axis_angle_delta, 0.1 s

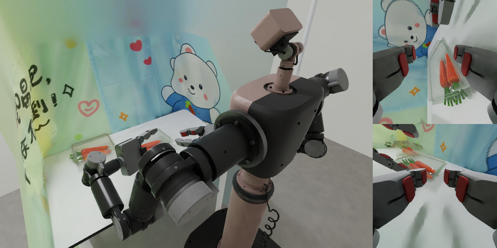R 468 15 93, 84 40 -37, 46 -88 12, 52. L 508 142 106, 37 -89 -27, -40 11 -91, 106. Camera -238 556 795, 63 -53 -56, -64 -77 0

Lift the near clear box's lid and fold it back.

right position: 0.0 0.0 0.0; gripper: 5.3
left position: 0.1 0.0 0.9; rotation: 0.67 0.41 -0.62 0.2; gripper: 10.6
